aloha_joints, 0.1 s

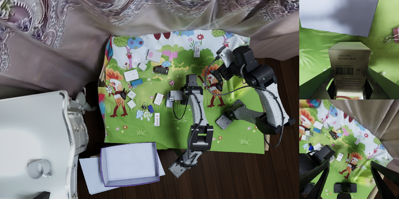R joints -12 76 98 -83 -6 -10, 276 -239 327, 50 -1 -86, -1 -100 0, 98. L joints -45 119 84 -56 -5 -93, 273 -64 26, 4 8 -100, 73 -68 -2, 43. Camera 335 159 1288, 6 -6 -100, -70 -71 0
[-0.792, 2.082, 1.461, -0.979, -0.088, -1.621, 0.44, -0.213, 1.322, 1.716, -1.444, -0.102, -0.178, 1.00]

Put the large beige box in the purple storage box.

[-0.795, 2.077, 1.465, -0.979, -0.088, -1.623, 0.38, -0.213, 1.322, 1.716, -1.444, -0.102, -0.178, 1.00]
